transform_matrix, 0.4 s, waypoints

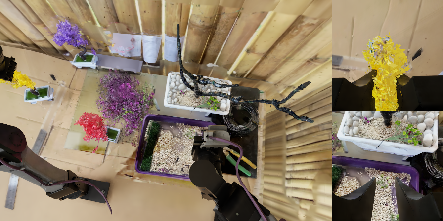R 257 -91 191, 90 17 -39, 19 -98 0, 29. L 332 600 190, -8 61 -79, 99 13 -1, 16. Camera 150 1 763, 28 6 -96, 18 -98 -1
right matrix: 0.383 0.188 0.904 0.257 0.076 -0.982 0.172 -0.091 0.920 0.003 -0.391 0.191; gripper: 0.029
left matrix: -0.099 0.992 -0.084 0.332 0.780 0.130 0.612 0.600 0.617 -0.006 -0.787 0.190; gripper: 0.016

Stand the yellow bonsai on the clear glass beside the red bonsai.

right matrix: 0.384 0.188 0.904 0.257 0.076 -0.982 0.172 -0.091 0.920 0.003 -0.391 0.190; gripper: 0.030
left matrix: 0.054 0.998 0.027 0.264 0.776 -0.059 0.628 0.462 0.628 -0.013 -0.778 0.194; gripper: 0.000
